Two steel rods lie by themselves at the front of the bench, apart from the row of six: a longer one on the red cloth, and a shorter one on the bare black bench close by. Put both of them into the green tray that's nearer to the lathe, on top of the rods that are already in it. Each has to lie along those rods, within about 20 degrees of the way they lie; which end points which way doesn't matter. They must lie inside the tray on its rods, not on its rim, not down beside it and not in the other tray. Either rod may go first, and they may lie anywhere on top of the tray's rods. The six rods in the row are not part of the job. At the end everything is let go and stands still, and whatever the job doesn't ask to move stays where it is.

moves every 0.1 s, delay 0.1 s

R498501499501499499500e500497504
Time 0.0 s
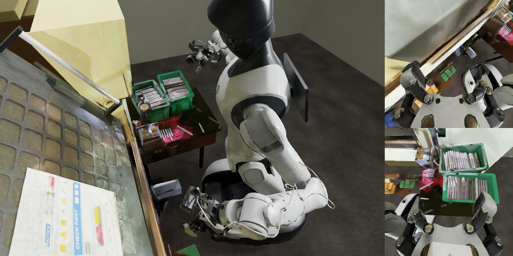C547 R495689548425558467460501592121e603691537 L495689327426561529534497594120e603687343

R491506496504497498500e500488514
R482513492509493495500e499477526
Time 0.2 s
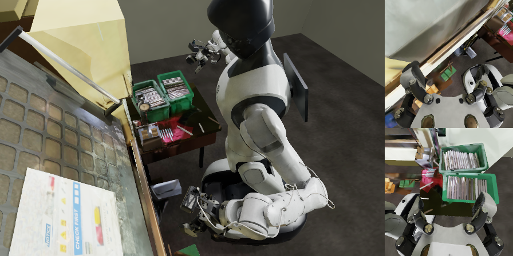C547 R494690548426559467459499591121e602689540 L495689327426561529534497594120e603687343

R477522483512489493500e494466537
R475531474514484492500e488457543
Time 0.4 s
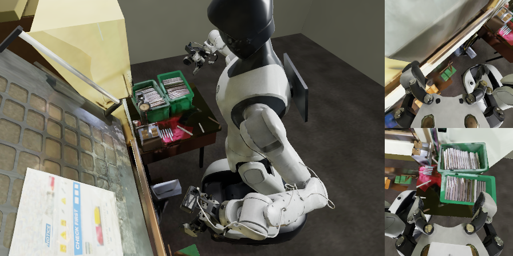C547 R488693545431565468453493588121e601683546 L495689327426561529534497594120e603687343

R479542463515480491500e479452545
R486551453514476491500e470451543
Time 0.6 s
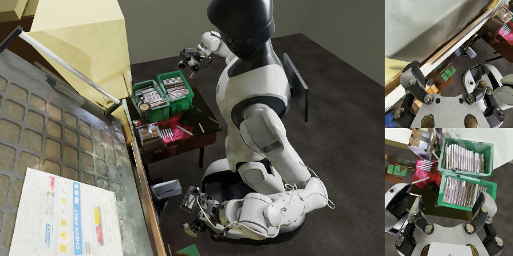C547 R482701539438572467441486579121e597674555 L495689327426561529534497594120e603687343

R498558444512472491500e461454538
R511561440509471491500e455461531
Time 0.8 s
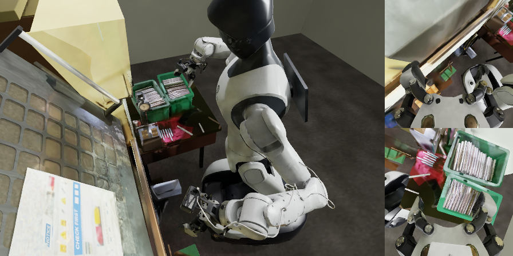C547 R480712527449578463426482565121e590664563 L495689327426561529534497594120e603687343

R523558440506472491500e454469524
R530549446503475492500e457477516
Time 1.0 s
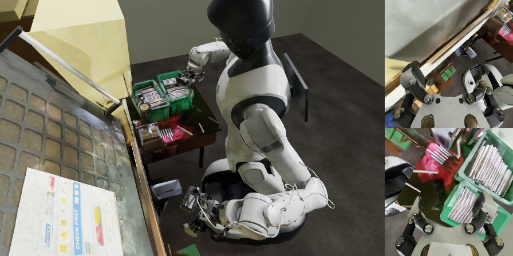C547 R484723515461582458414483548121e581658568 L495689327426561529534497594120e603687343

R530537458501480494500e466485510
R522523475500487496500e478493505
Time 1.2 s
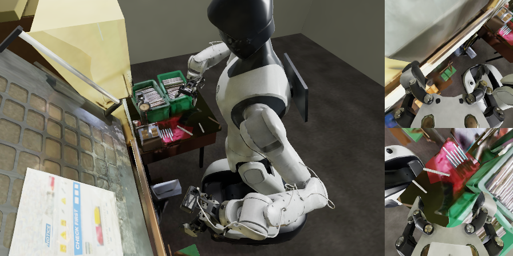C547 R489731506471584454407486534121e574654570 L495689327426561529534497594120e603687343

R510510489500495497500e490498502
R503503497
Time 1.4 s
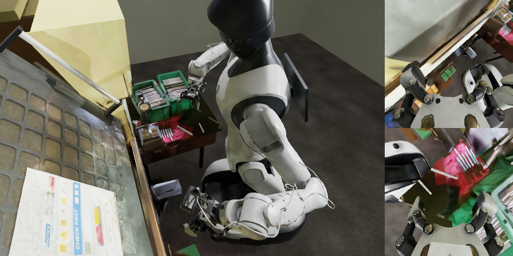C547 R492734503475584452405488530121e572654571 L495689327426561529534497594120e603687343

hold
hold
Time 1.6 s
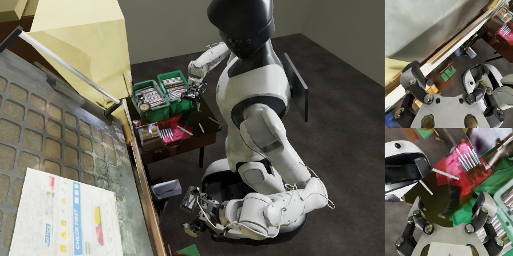C547 R492734503475584452405489530121e571654571 L495689327426561529534497594120e603687343

hold
R498501500500498501500e497499501
R495505500502494502500e487497502
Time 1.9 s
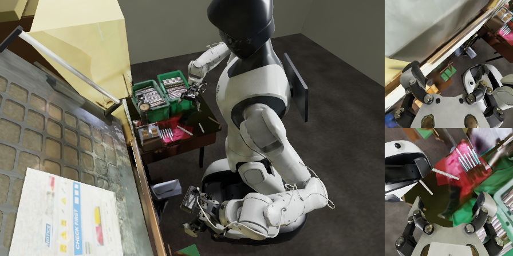C547 R492734503475584452405488529121e570653571 L495689327426561529534497594120e603687343

R493511498504487502500e474494503
R491515495505481502500e461493503
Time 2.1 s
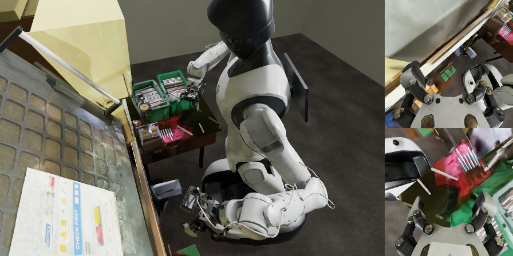C547 R490735503477585452403485520121e565652572 L495689327426561529534497594120e603687343

R490519492506476502500e452492500
R492523489506472502500e444493496
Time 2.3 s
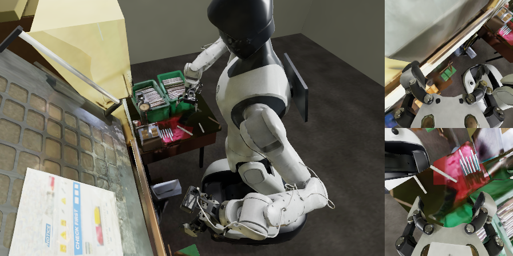C547 R488739501483587453402482503121e556651572 L495689327426561529534497594120e603687343

R495526486506469500500e439493490
R496526487508468499500e436494484
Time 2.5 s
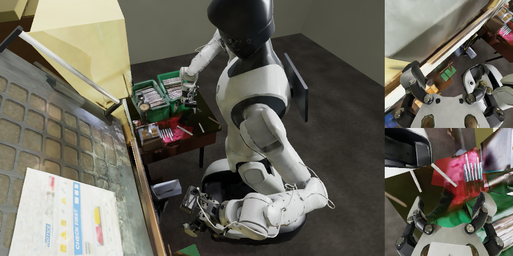C547 R487744498494588454404482480121e544649570 L495689327426561529534497594120e603687343

R498526485508468498500e437498477
R503527484508468496500e441501472
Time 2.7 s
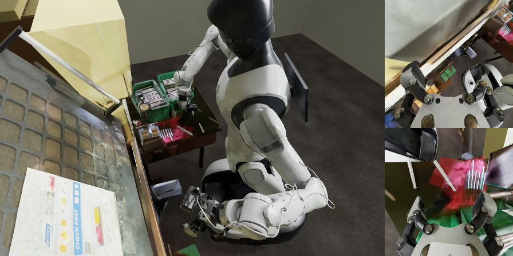C547 R486749495505591459411485457121e531649566 L495689327426561529534497594120e603687343

R503525485508471495500e447504469
R503520487507475495500e455505468
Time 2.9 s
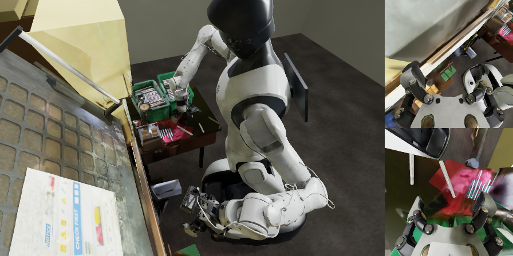C547 R487754492516593466423491437121e520649560 L495689327426561529534497594120e603687343

R503516489506480496500e465504471
R502512492505485497500e475504477
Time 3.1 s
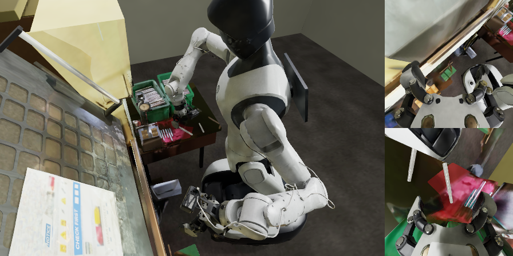C547 R487758489523594473433495426121e513650554 L495689327426561529534497594120e603687343

R503508495503491497500e485504485
R501503498501497499500e494502494
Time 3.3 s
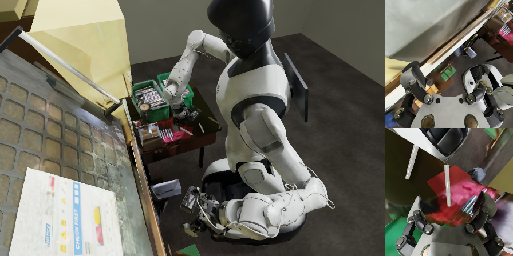C547 R488759488527594477438499421121e509650551 L495689327426561529534497594120e603687343

hold
hold
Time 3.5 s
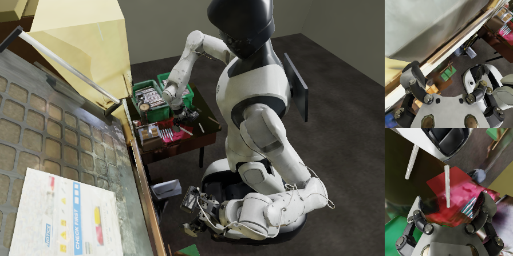C547 R488759488527594478439499421121e509650550 L495689327426561529534497594120e603687343

hold
hold
R501502500500500500460
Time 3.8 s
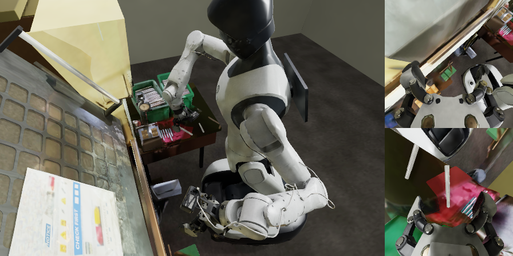C547 R488759488527594478439499421121e509650550 L495689327426561529534497594120e603687343

R502503500500500500460
R502504501500500499460e492491492
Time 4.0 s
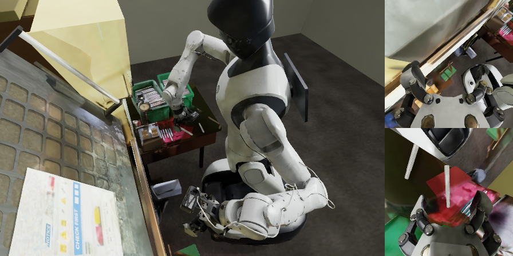C547 R488760488526594478439498421090e508650550 L495689327426561529534497594120e603687343

R502504501500500499460e490488490
R500503503501499501460
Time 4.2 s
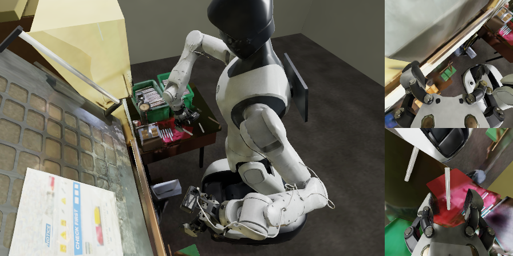C547 R489761488527593477439499421063e507649548 L495689327426561529534497594120e603687343

R501503502501500500473
R502503500500500500489e492491491
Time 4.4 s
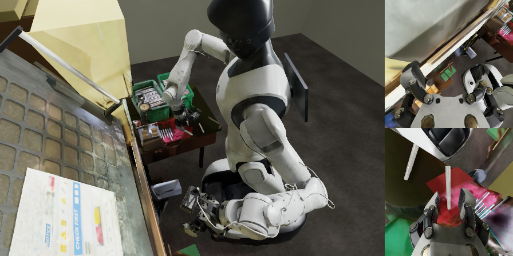C547 R489761488527594478439499421039e506647547 L495689327426561529534497594120e603687343

R502504500e490488488
R500504503
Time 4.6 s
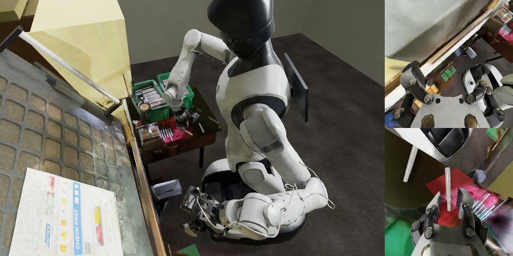C547 R489762488527594477438498421037e505646546 L495689327426561529534497594120e603687343

R500504502
R500504500e491493488
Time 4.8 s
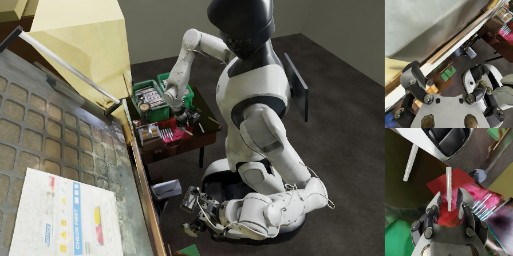C547 R489763488526594477439498421037e503644544 L495689327426561529534497594120e603687343

R501504500e489490485
R499503503
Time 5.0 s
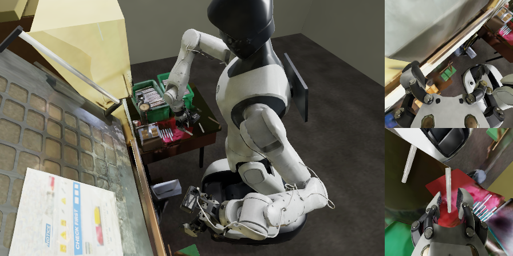C547 R489764488527594477439498421037e502643542 L495689327426561529534497594120e603687343

R499504502
R500504500
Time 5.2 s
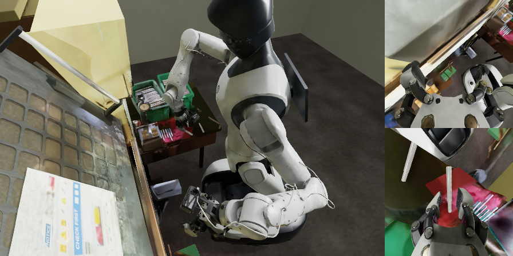C547 R489764488526594478439498421037e501643541 L495689327426561529534497594120e603687343

R501505500e492495487
R500505500e491494486
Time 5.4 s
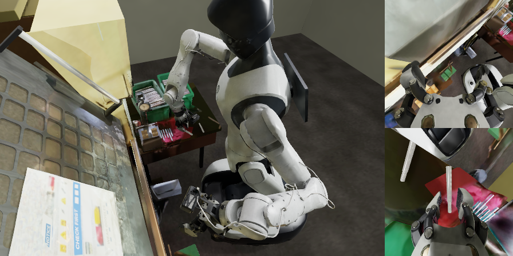C547 R489765488527593476438498421037e500642539 L495689327426561529534497594120e603687343

R499504502
R499503501
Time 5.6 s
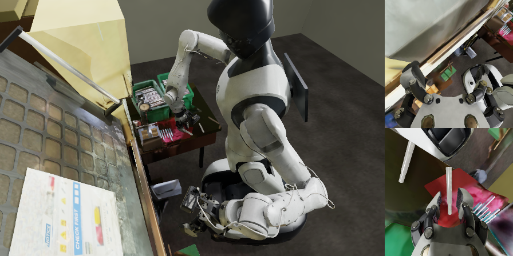C547 R489766488527594478439498421037e499641537 L495689327426561529534497594120e603687343

R501502500500500499464
R501501500500500499464e497498495
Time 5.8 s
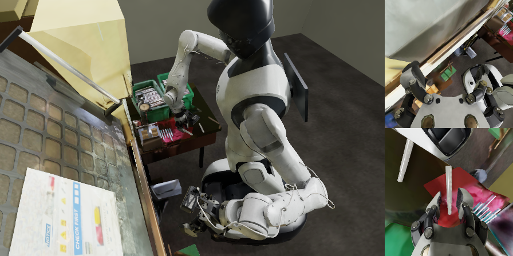C547 R489766488527594477439498421023e499641537 L495689327426561529534497594120e603687343

R500501500500500500477
R500500500501500500490
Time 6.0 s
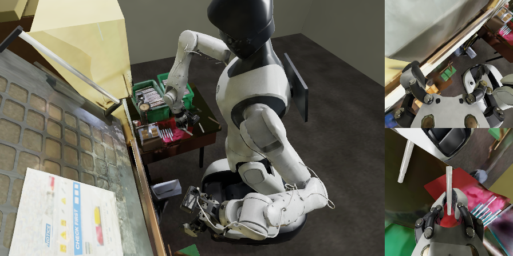C547 R489767488527594477439499421011e498641536 L495689327426561529534497594120e603687343

R500500500501500500490
R500500500500500500490
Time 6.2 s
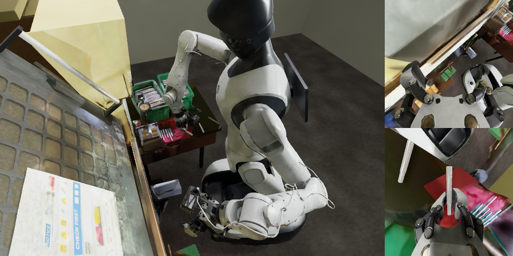C547 R489767488527594478438499421011e498641536 L495689327426561529534497594120e603687343

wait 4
R500499500e500498499
R501495501500502499490e499494498
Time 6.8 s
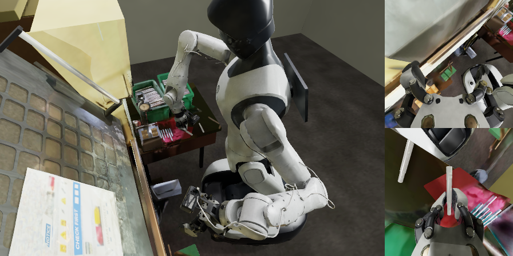C547 R489767488527594478438499421011e498641536 L495689327426561529534497594120e603687343

R502490502501504497490e499489496
R503485504501507496490e499483494
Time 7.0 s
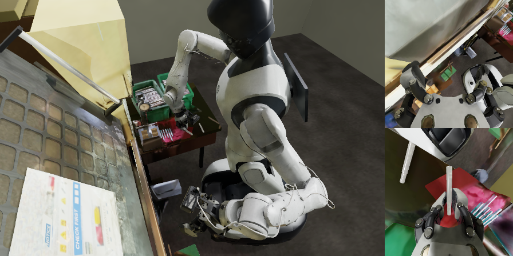C547 R490765489528593477436501423011e498639535 L495689327426561529534497594120e603687343

R502481506501509495490e499477493
R500477508502512495490e501473491
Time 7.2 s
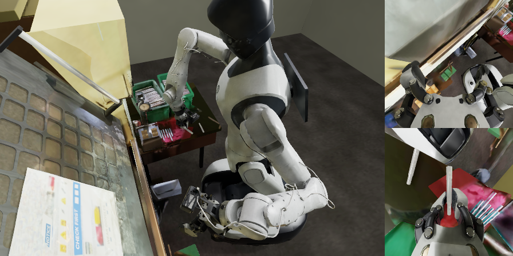C547 R491761490531592475431504428011e498634534 L495689327426561529534497594120e603687343

R497474510503514496490e502469490
R494471512503516497490e505465489
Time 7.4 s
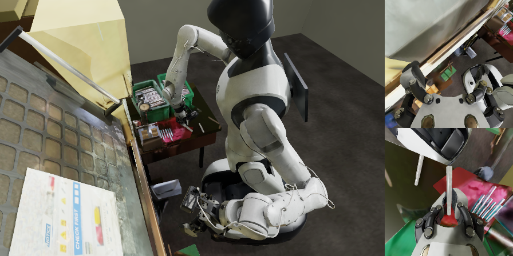C547 R490756491531591474424508436011e498628532 L495689327426561529534497594120e603687343

R490468513503519498490e507463488
R485465515502522499490e510461487
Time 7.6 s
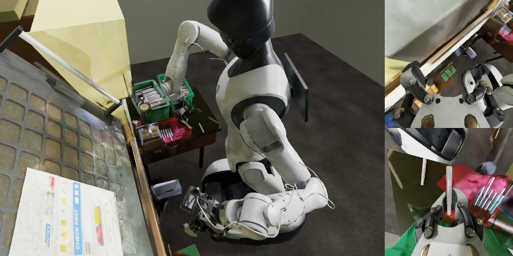C547 R489750493530591471415511448011e499621529 L495689327426561529534497594120e603687343

R481463517502523501490e513461487
R477462520502524503490e516461487
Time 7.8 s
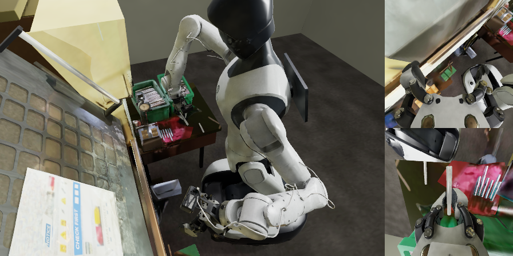C547 R485743496524591467408511464011e502614526 L495689327426561529534497594120e603687343

R473460520501526505490e519463487
R470460522501526507490e521465487
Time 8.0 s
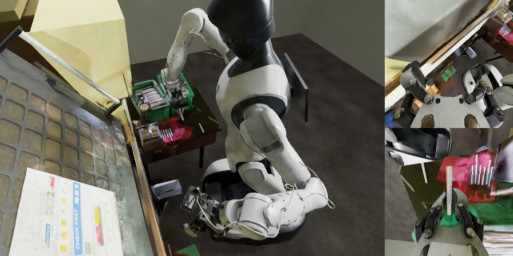C547 R480735500515592463402509482011e505606524 L495689327426561529534497594120e603687343

R469459522500525508490e522468488
R470459523499524509490e522471488
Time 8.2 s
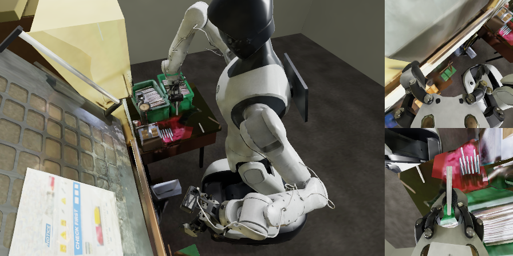C547 R473726504503592461400504501011e509600521 L495689327426561529534497594120e603687343

R472461523499522510490e521475489
R475465521500519510490e520479491
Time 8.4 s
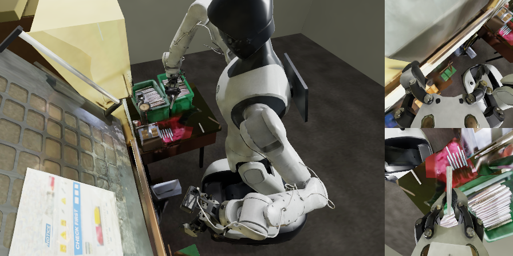C547 R467718509490591461402497518011e514595519 L495689327426561529534497594120e603687343

R480470518499515508490e517484493
R486476514499511506490e512489495
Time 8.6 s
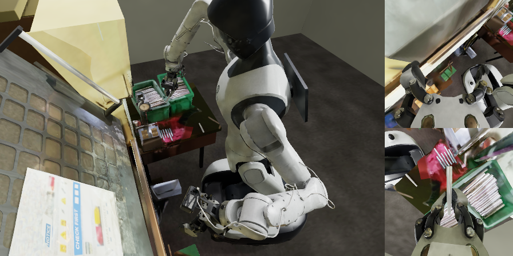C547 R463712513480590462405491529011e517591518 L495689327426561529534497594120e603687343

R492486509500506504490e508493497
R497494503e503497498
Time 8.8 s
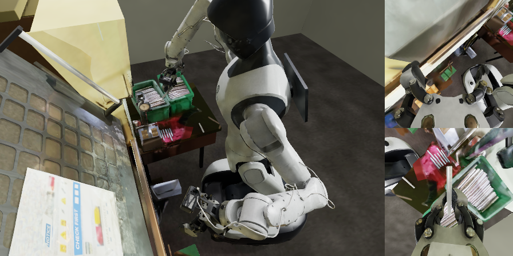C547 R461709515475590463407488534011e519590517 L495689327426561529534497594120e603687343

hold
hold
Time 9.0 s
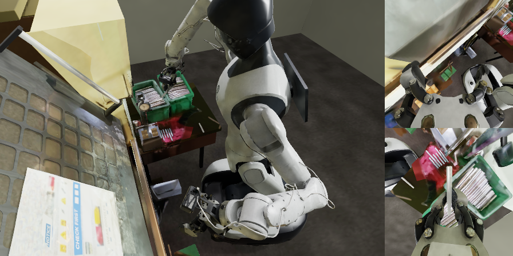C547 R461709515475590463407488534011e519589517 L495689327426561529534497594120e603687343

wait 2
R495501502500502500490e498502501
R484506508501505500490e492507504
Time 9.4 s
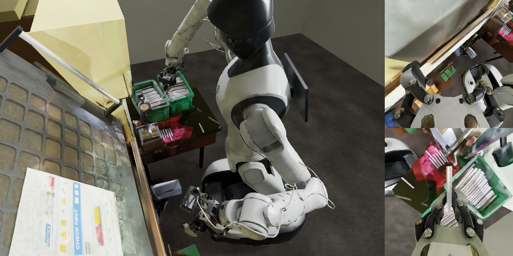C547 R460708515474589464407487535011e519590517 L495689327426561529534497594120e603687343

R471512515503509500490e485515509
R460518521503513500490e480522512
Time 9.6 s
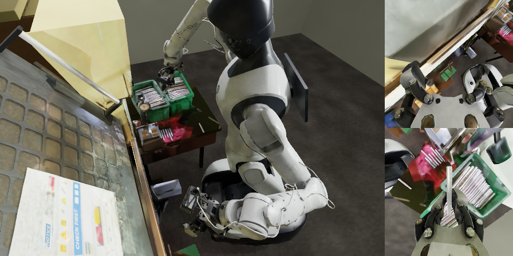C547 R454711519472590468410486541011e516592518 L495689327426561529534497594120e603687343

R454522524502516499490e476528514
R454526527502519497490e475534516
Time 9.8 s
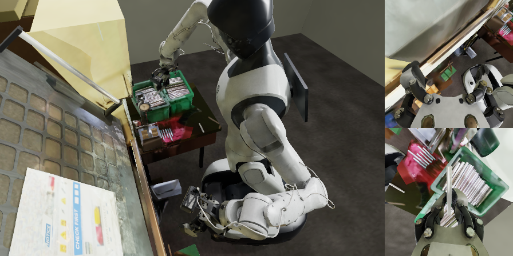C547 R444714524468591473415486551011e512597521 L495689327426561529534497594120e603687343

R458529528500521496490e476537517
R464530527498521496490e478539517
